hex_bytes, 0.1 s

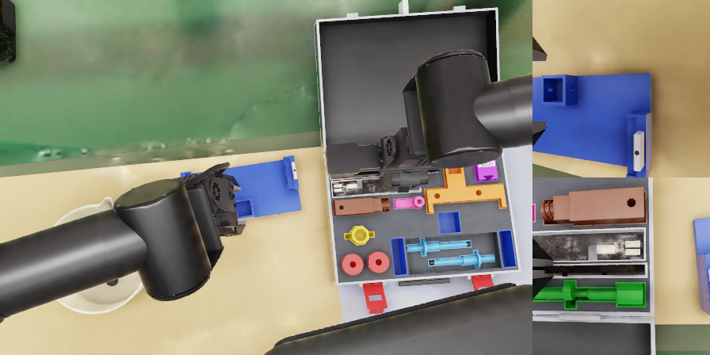R 211 836 141, 0 100 1, -6 -1 100, 3. L -54 826 79, 25 97 4, -15 0 99, 52. Camera 904, 0 99 15, 100 0 0

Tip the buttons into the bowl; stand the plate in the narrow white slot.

8097FF80280C819805DA880080080080080080084F
